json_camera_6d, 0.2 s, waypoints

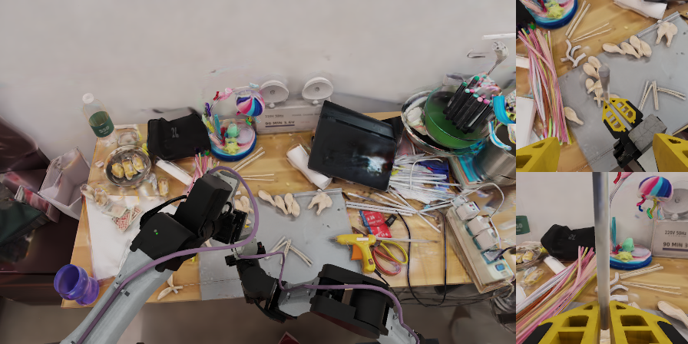R -53 145 988, -28 -83 48, 96 -24 14, 5. L -77 86 821, 22 -10 97, 93 31 -18, 64. Camera 1061, 0 -50 -87
{"right": {"position": [-0.053, 0.145, 0.988], "rotation": [-0.004, -0.503, -0.864, 0.960, -0.243, 0.137], "gripper": 0.005}, "left": {"position": [-0.077, 0.086, 0.821], "rotation": [0.284, -0.945, -0.162, 0.933, 0.312, -0.182], "gripper": 0.064}}

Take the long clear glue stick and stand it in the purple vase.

{"right": {"position": [-0.053, 0.144, 0.988], "rotation": [-0.004, -0.503, -0.864, 0.960, -0.243, 0.137], "gripper": 0.000}, "left": {"position": [-0.070, 0.074, 0.832], "rotation": [0.283, -0.945, -0.162, 0.933, 0.311, -0.183], "gripper": 0.030}}
